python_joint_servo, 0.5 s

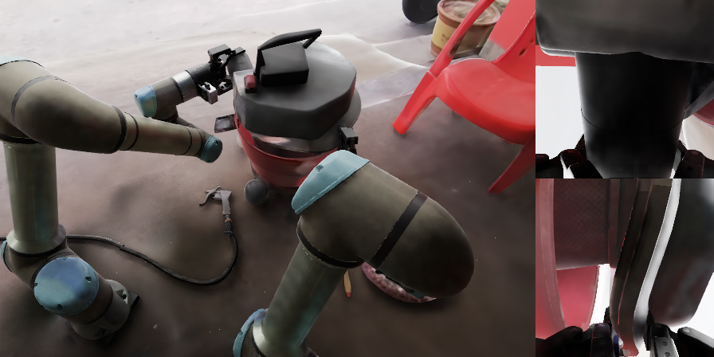R joints 71 -66 132 -249 -43 91, 587 -158 317, 88 47 4, -5 1 100, 30. L joints 76 -62 110 -228 -108 -89, 706 177 363, 85 -53 -1, -1 1 -100, 74. Camera -73 -208 975, 55 21 -81, 36 -93 0
right.servo_j([1.232, -1.158, 2.309, -4.345, -0.743, 1.580])
right.gripper.move(0.030)
left.servo_j([1.328, -1.082, 1.919, -3.979, -1.887, -1.562])
left.gripper.move(0.074)

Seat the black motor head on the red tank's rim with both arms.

right.servo_j([1.232, -1.152, 2.312, -4.354, -0.743, 1.580])
right.gripper.move(0.000)
left.servo_j([1.328, -1.076, 1.924, -3.988, -1.889, -1.562])
left.gripper.move(0.033)
